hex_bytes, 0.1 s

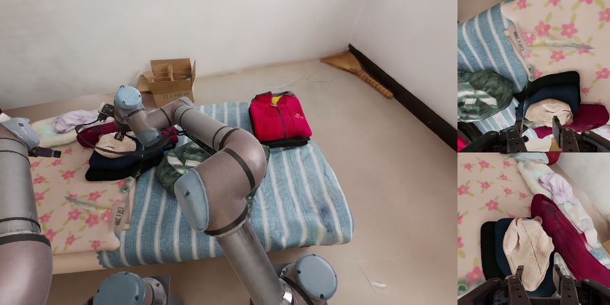R -470 689 676, -47 83 31, 21 -23 95, 45. L -593 563 461, 30 83 47, -94 18 28, 45. Camera 901, -2 78 63, 100 2 0

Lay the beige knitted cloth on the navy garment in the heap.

79B7E27508008008007CD8008008008008008007BE
